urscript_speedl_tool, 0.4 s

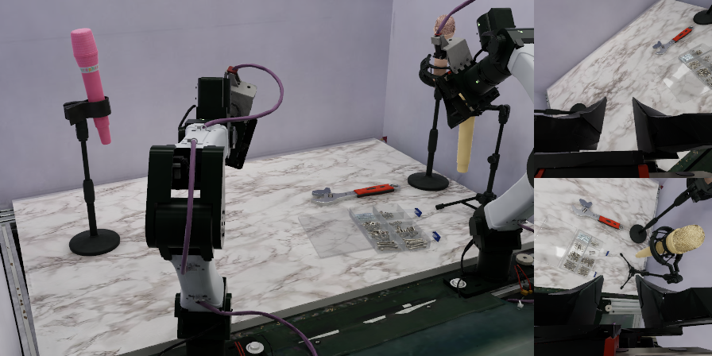R 412 389 1270, -30 63 72, 77 -29 58, 60. L -84 433 1153, 10 32 94, 95 26 -19, 48. Camera 671, 0 39 92, 100 0 0

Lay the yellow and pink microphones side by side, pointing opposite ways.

speedl(in_tool([0.017, 0.040, -0.004, -0.31, 0.20, 0.28]), a=5) # right
rq_move(58) # right
speedl(in_tool([0.022, -0.135, -0.027, 0.37, 0.22, -0.20]), a=5) # left
rq_move(85) # left
